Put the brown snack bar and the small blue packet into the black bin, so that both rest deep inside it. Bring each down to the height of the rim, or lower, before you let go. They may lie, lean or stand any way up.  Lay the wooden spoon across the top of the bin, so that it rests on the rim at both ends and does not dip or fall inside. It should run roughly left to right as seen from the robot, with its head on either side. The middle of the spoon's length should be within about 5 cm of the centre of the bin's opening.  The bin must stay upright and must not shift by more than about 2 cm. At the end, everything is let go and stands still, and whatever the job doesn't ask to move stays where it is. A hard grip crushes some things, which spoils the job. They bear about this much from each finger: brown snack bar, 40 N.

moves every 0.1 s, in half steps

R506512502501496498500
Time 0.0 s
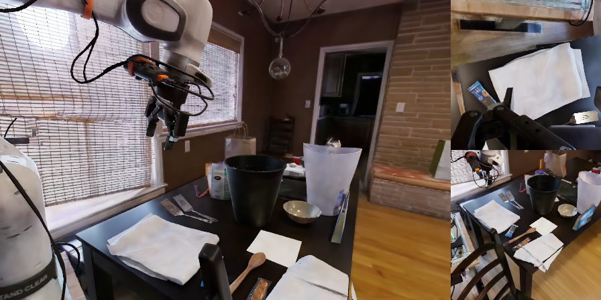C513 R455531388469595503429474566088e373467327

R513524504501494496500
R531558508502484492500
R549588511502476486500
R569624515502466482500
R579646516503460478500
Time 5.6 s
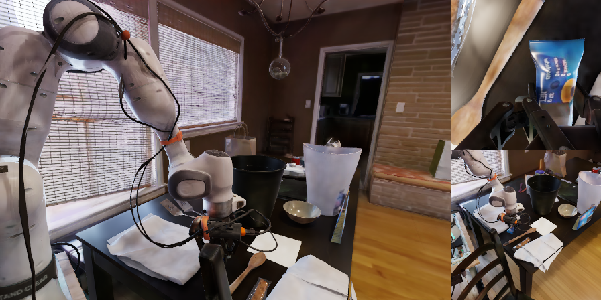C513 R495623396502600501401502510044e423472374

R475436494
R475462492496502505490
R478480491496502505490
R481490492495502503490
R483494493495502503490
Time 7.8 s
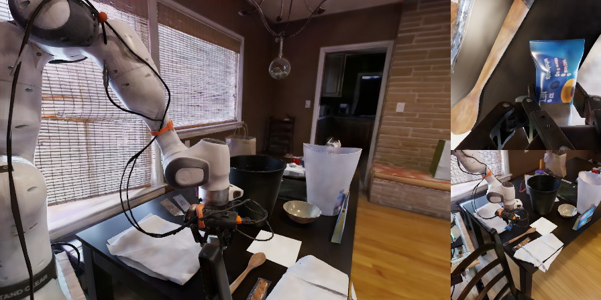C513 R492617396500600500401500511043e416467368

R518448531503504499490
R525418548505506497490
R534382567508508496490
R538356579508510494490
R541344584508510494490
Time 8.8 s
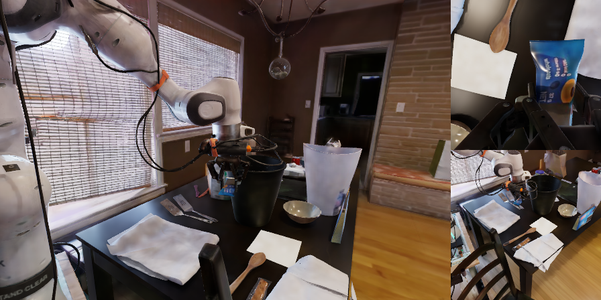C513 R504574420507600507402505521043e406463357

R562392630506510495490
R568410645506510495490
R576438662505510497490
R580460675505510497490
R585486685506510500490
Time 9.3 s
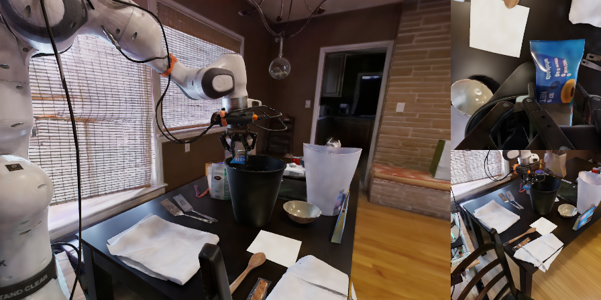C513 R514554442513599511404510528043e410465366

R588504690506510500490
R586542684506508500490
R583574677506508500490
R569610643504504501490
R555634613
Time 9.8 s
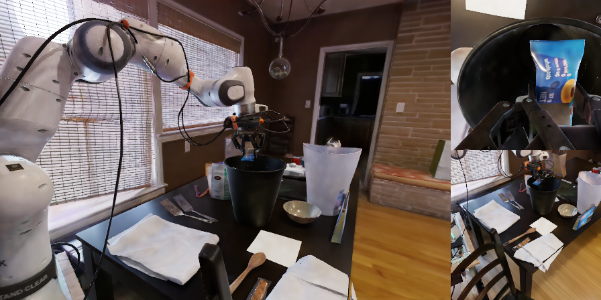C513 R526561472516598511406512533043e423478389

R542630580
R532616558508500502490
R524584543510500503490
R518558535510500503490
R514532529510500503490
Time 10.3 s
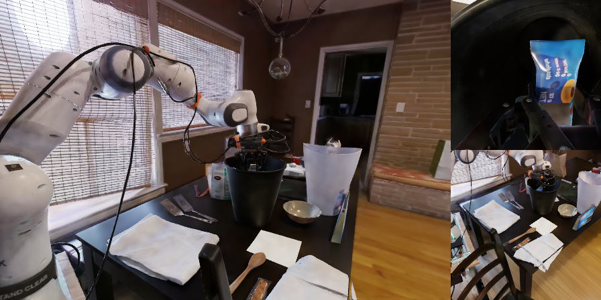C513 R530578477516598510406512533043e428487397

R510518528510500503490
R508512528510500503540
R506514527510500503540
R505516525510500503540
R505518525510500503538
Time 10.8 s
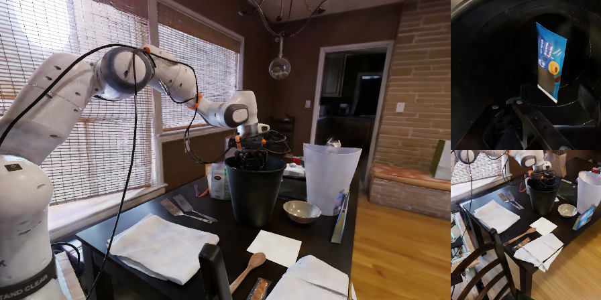C513 R531579479516598511407511534064e429488398

R507516519508498502528
R507512513504498501519
R504506508502496501510
R501500504
hold
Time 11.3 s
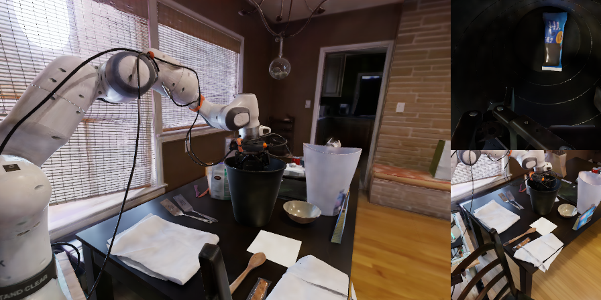C513 R532581481515598514406510534088e431490398

R498496499
hold
R497500497
R497500497
R497500497
R497500497
R497500497
R497500497
R495486494
R496474492
R495434484497504503500
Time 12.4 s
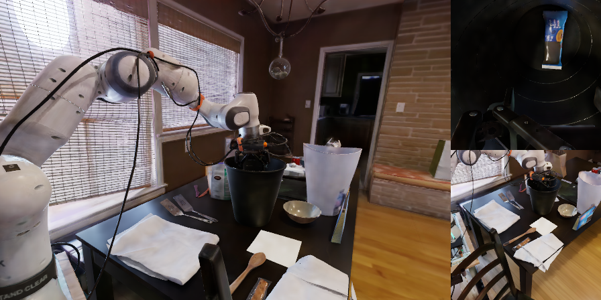C513 R532580481515598514406510533088e430489397

R495398475496504505500
R494370439494506506500
R493358408494508506500
R490392363492508506500
R488430331490508505500
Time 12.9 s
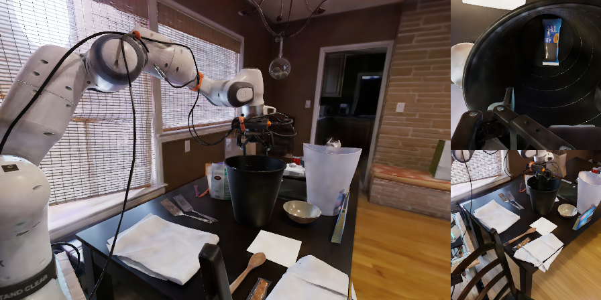C513 R532558471512598514407507536088e427481390

R480480307487506507500
R470514298487506507500
R463540300487506507500
R464554307490504505500
R464570317491504503500
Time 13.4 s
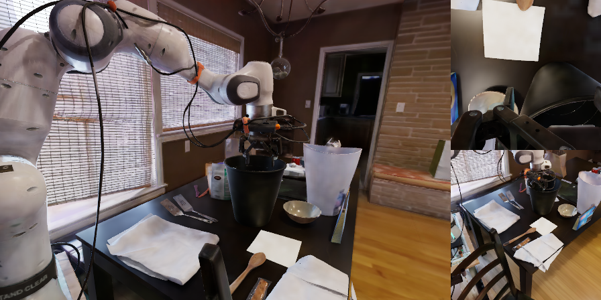C513 R531561437507599508408503540088e422472376

R466580324492504504500
R467590331492504504500
R469598337493504502500
R472600341491504501500
R473602345491504501500
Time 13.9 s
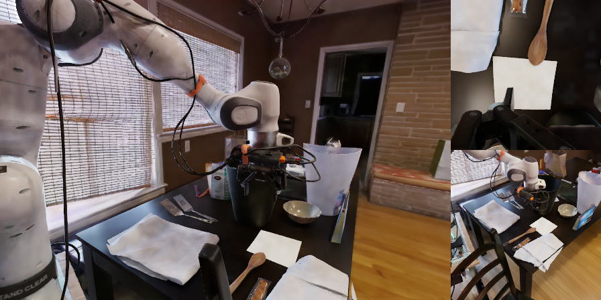C513 R528578409503600505410501543088e420469369

R474600347491504501500
R476600348493504502500
R481600360493504502500
R485602372493504502500
R492596405
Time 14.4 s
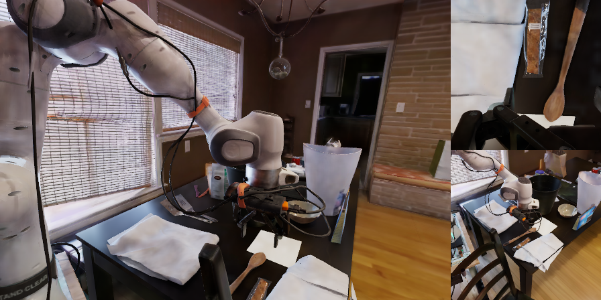C513 R523599380500600501411500546088e424470366

R496592432
R501572463
R504554480
R506530494
R506514500
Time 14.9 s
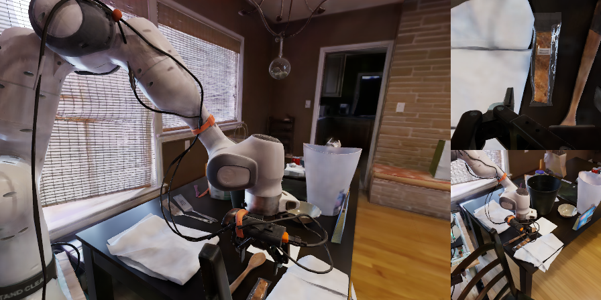C513 R522610373499600499411500546088e429473368

R506504500
R506500500
R505500497
hold
hold
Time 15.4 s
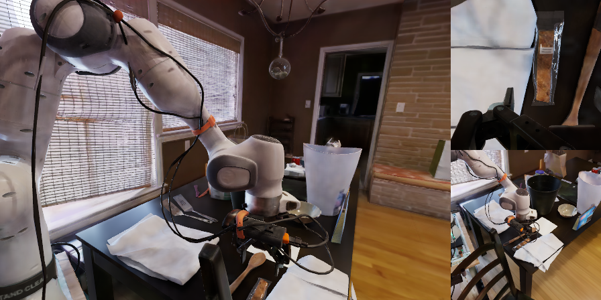C513 R523611373501600500411501546088e429473368

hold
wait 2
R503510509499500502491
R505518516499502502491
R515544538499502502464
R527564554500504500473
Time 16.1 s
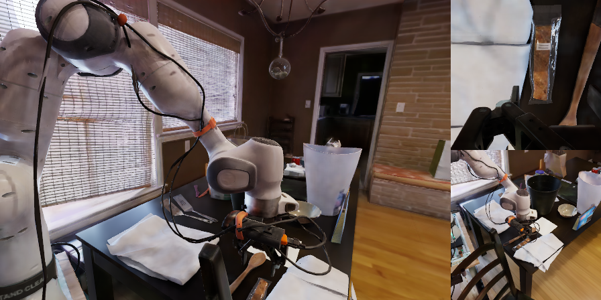C513 R523613376500600501412500547071e431475370

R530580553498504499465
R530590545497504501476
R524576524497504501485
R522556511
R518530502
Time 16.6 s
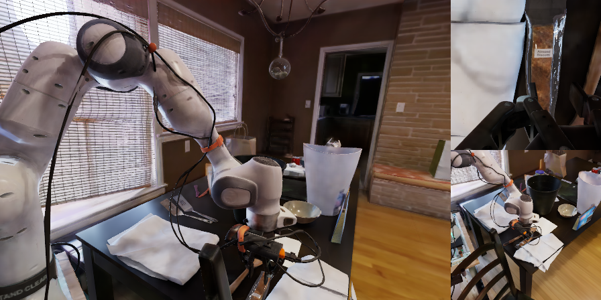C513 R525627383500600500412500548041e439482376

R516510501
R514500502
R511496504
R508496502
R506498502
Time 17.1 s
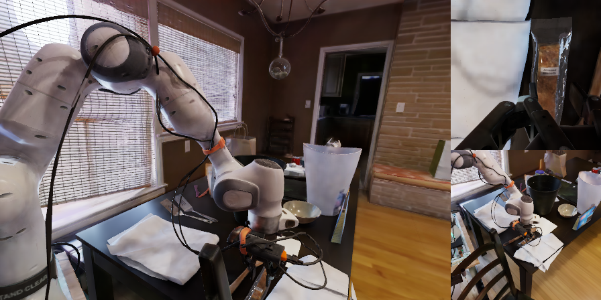C513 R527628383500600500412500548041e440483377

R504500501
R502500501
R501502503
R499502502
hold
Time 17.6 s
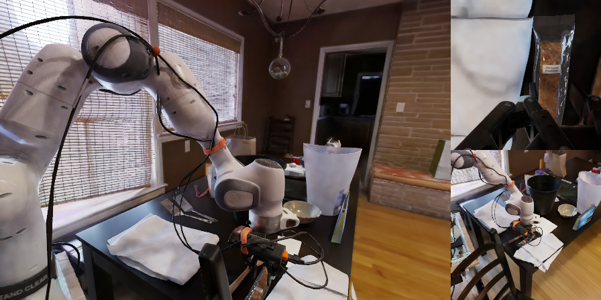C513 R527628383501600500412500548041e441484377

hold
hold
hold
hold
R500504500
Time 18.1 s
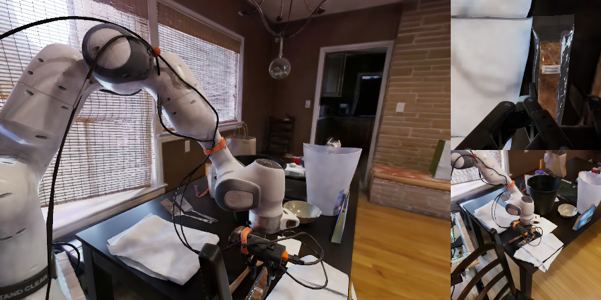C513 R527628383500600500412500548041e441484377

R502512501
R502526501
R502540501
R504538499
R507534498
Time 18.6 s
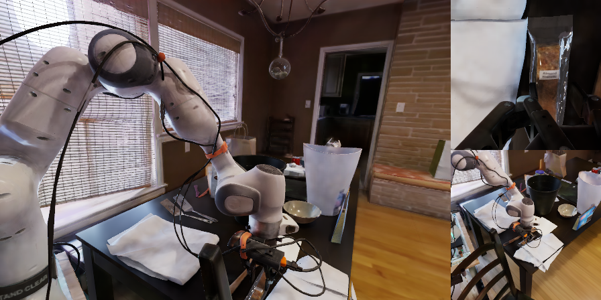C513 R526632383498600500413498549041e443486377

R511520499
R511510499
R511504499499496496500
R509502499499496496500
R509502499499496496500
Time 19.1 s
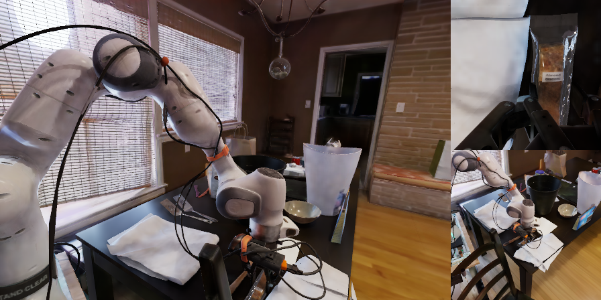C513 R527634384498600500413498549041e444487378

R505502497
R503502499499498497460
R501502498501498498460
R498500499501500498461
R498500499500500500471
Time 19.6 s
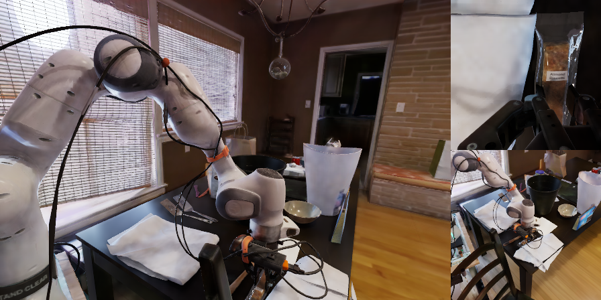C513 R528634383500600500412500548027e444488378

R496488499500500500472
R496478499500500500472
R496446499500500500472
R496414499
R492396498
R485388495
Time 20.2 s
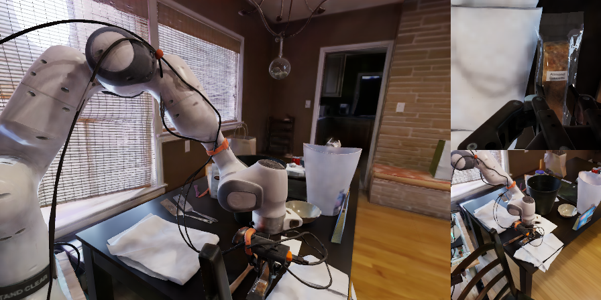C513 R530626384502600501412501547027e442484376

R476408495
R473430494496502505490
R471458491494502505490
R474476490494504506490
R476486490494504506490
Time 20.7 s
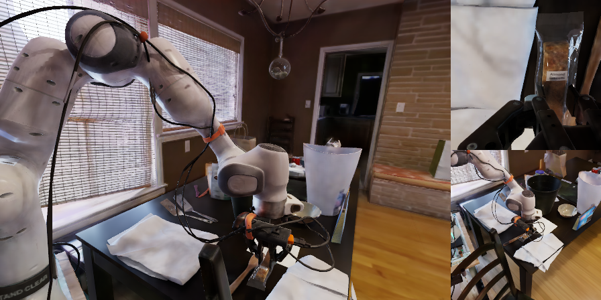C513 R530617384502600503412500547027e436479374

R478488491494504505490
R482486490492502504490
R482486490492502504490
R485486495495502503490
R488488498
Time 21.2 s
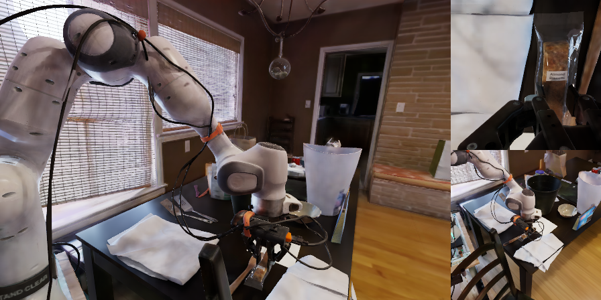C513 R528617384500600500412500548027e435479374

R492492498
R497496497
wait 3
R502504501
R502502501
R502502501
R502502501
R502502501
R502502501
R503492509
R504480516
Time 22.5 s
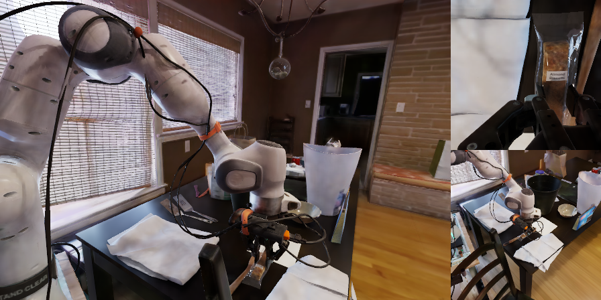C513 R527615383500600500412500548027e434477373

R505446539503502499490
R506414561505502497490
R507378584508504496490
R506352596508504494490
R505340600508506494490
